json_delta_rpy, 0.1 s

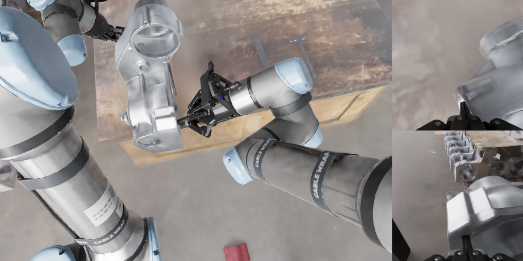R 389 130 149, -14 80 -58, 98 18 0, 0. L 688 399 101, 40 -18 -90, -7 -98 17, 0. Camera 84 4 792, 40 12 -91, 14 -99 -7

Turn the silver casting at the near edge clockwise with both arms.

{"right": {"position": {"x": -1.5, "y": 3.1, "z": 0.3}, "rotation": {"roll": 0.4, "pitch": 0.0, "yaw": -0.5}}, "left": {"position": {"x": 2.3, "y": -2.8, "z": -0.1}, "rotation": {"roll": -0.4, "pitch": 0.2, "yaw": 0.2}}}
